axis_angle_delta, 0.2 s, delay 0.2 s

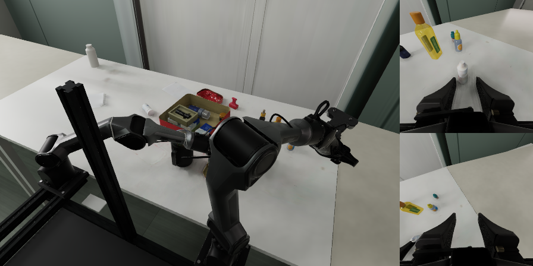R 347 -492 174, 62 -34 -71, -49 -87 0, 49. L 376 -299 20, 58 -63 -52, -74 -68 0, 44. Camera -285 -358 703, 67 32 -67, 43 -90 0

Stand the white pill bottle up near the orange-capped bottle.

right position: 0.0 0.0 0.0; rotation: 0.63 0.65 0.42 0.1
left position: -0.9 7.6 6.5; rotation: 0.09 0.22 0.97 13.5; gripper: 4.5
